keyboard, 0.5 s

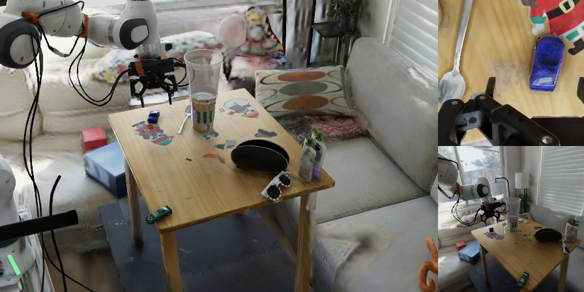R -205 831 1486, 10 99 -8, -99 9 -6, 86. Camera 875, 0 56 83, 100 0 0

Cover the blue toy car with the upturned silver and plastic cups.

> d33 r18 s7 k27 q23 l19 z2
